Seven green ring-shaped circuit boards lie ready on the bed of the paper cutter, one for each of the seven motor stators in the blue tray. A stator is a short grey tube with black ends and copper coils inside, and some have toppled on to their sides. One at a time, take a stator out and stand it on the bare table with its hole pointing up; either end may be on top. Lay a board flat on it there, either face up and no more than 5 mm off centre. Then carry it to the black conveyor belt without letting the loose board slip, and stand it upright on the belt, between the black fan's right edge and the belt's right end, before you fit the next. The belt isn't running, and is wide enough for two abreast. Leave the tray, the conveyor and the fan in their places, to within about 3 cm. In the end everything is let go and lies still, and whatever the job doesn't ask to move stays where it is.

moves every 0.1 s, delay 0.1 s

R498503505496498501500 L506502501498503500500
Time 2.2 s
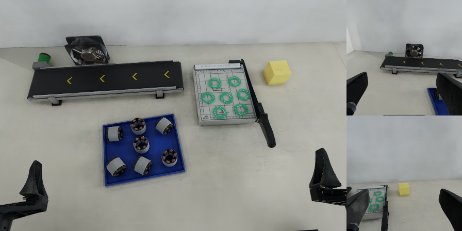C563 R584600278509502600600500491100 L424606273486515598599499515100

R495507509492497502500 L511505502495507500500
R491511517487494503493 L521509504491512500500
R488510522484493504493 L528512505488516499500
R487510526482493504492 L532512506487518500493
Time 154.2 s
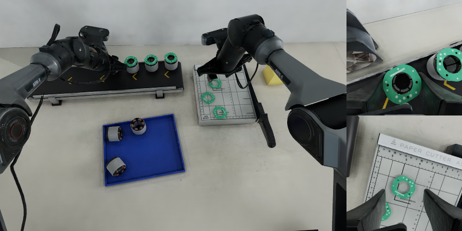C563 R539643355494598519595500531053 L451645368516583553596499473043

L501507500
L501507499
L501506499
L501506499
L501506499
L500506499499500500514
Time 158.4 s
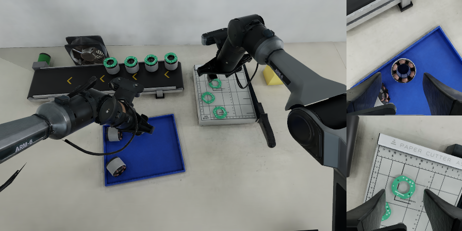C563 R539643355494598519595500531053 L475645314515595529590499457059

L500500496
L500500497
L500500497
L499500497
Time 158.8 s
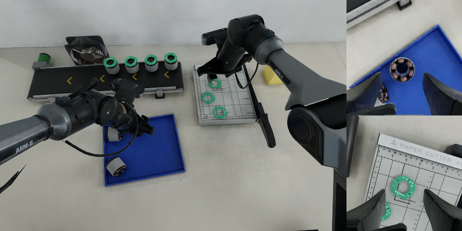C563 R539643355494598519595500531053 L475645314515595528590499457059

hold
hold
hold
hold
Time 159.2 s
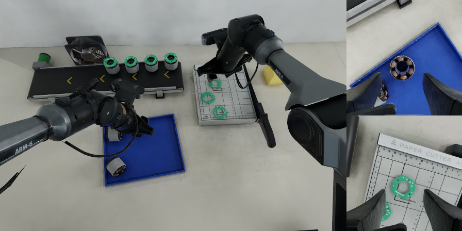C563 R539643355494598519595500531053 L475645314514595528590499457059

hold
R499506501498500500500
R498512502497500499500
R498518503496500499500 L501507502
R498524502494500499500 L502513505
R499522500495500499500 L504523508
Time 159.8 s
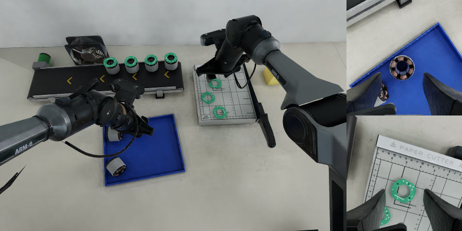C563 R538647357494598517595500532053 L475646314514595528590499457059

R499517499497500499500 L505531510
R499512499 L505528510
R498510499 L505522510
R499509499 L504512508
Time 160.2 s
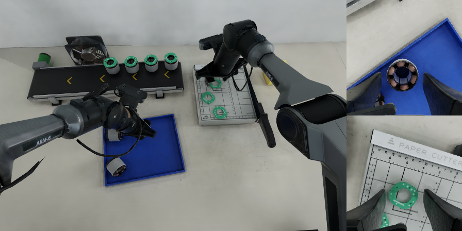C563 R538650356495599515595500532053 L475655315513595527590499457059

R499509499 L504506507
R498507499 L504502506
R498506500 L504501506
R498507500 L503501506
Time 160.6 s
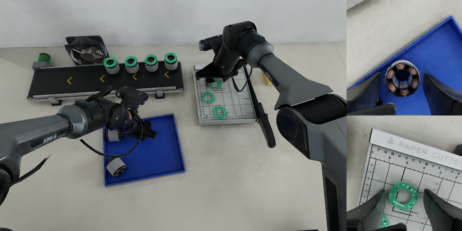C563 R538651356495599515595500531053 L475656315513596526590499457059

R498506499 L503501506
R498505500 L502500505
R498504500 L501500503
R498503500500500500483 L501500501501500500477
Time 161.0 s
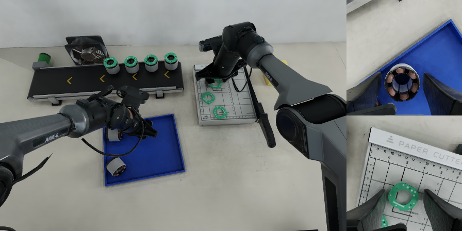C563 R538651356495599514595500531053 L476656317514595528590499457059

R499503500500500500483 L500500500500500500477
R500503500499500500491 L500500500500500500489
R500503500499500500493 L500501499500500500494
R500503499499500500493 L500501499500500500494
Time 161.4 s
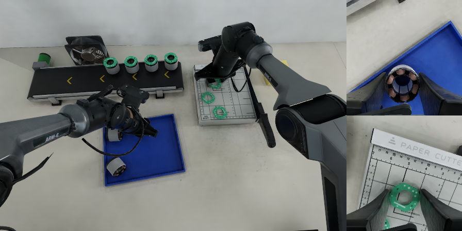C563 R538651356495599515595500532043 L476656317514595528590499457044

R501503498499500500493 L500501500500500500494
R501498498 L500494499500500500504
R501493498501500500490 L500488500
R501483498503500501490 L500473499
R501473499504500501504 L500458499
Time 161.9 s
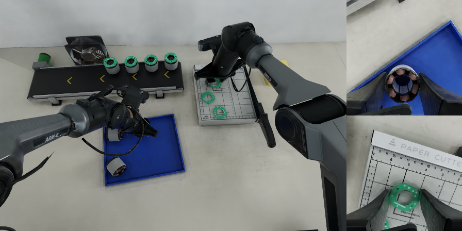C563 R538651356495599515595500532043 L476655316513595527590499457044

R500470500505500502500 L501456502
R500469502506500502490 L501462503
R500476502505500501490 L500476502
R500482503504500501504 L500485500
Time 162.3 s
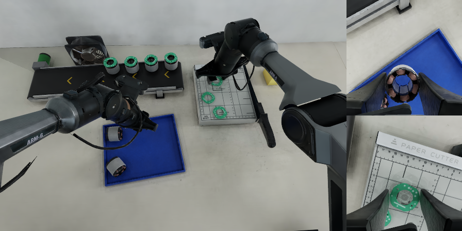C563 R538646356494598518595500532043 L476645317514595527590499457044

R500486503503500501500 L500490501
R500487502503500501490 L500490502
R500487502 L501490502
R500487502503500501504 L501490502
